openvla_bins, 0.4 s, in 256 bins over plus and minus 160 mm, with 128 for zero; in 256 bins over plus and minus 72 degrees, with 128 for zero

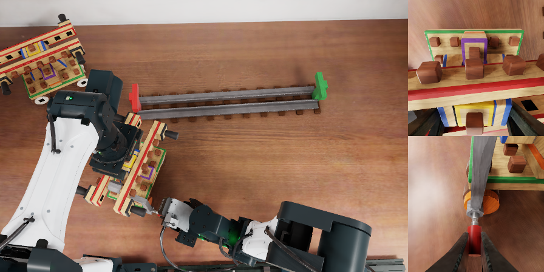R -94 197 838, -81 -8 58, 33 -89 33, 14. L -167 54 745, 13 39 91, 31 -89 33, 64. Camera 898, -1 -35 -94

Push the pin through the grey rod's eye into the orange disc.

123 126 127 129 127 128 0 128 128 128 128 128 128 62
